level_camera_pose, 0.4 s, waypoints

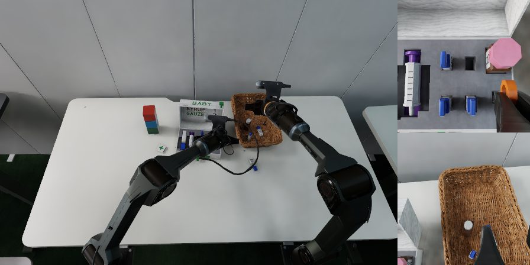R 256 715 591, 6 70 71, 100 0 -8, 37. L 81 866 528, 5 87 49, 100 0 -9, 8. Camera 963, 1 84 55, 100 -1 0
R564679398506570571600500492037 L520717382505587549600500491008

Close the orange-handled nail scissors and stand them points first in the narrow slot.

R564679398506570571600500491036 L520719383504588547600500491000
